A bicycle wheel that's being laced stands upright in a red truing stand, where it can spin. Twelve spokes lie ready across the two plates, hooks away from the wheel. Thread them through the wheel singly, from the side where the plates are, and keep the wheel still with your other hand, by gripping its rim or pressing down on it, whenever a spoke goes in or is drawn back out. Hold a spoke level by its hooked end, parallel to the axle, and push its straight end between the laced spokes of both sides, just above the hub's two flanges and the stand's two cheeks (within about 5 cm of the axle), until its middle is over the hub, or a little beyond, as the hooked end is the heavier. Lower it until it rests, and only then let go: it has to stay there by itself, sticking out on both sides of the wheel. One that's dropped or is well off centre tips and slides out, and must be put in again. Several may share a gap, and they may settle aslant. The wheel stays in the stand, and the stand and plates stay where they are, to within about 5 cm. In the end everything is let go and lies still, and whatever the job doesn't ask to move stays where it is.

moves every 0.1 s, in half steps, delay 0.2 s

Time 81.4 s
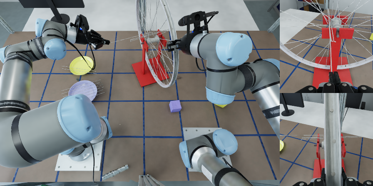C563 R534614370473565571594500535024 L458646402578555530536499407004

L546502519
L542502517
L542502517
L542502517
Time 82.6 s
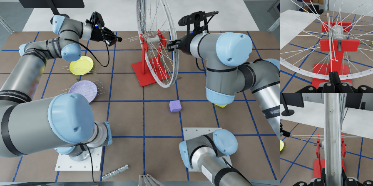C563 R534614370473565571594500535024 L474646409578555530536499407004

L542500519
L540500517502498500496
L538500517
L536500515
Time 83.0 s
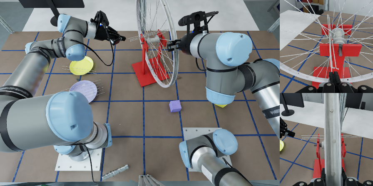C563 R534614370473565571594500535024 L479646410578555530536499407004

L532500516
L528500514
L526500514
L524500512
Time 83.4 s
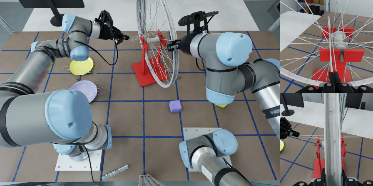C563 R534614370473565571594500535024 L483646412578554531537500407004

L522500510
L518500510
L514500508
L512502508
